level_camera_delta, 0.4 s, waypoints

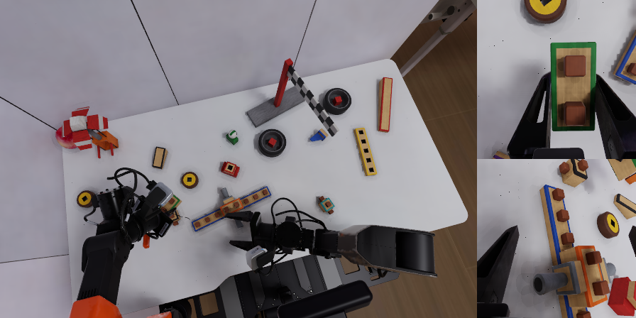R -24 744 13, -94 32 12, -13 -65 75, 89. L -193 725 76, 31 86 42, 78 2 -62, 31. Camera 823, 0 96 28, 100 0 0

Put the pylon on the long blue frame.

R500500500500500500501 L563513469500538501469
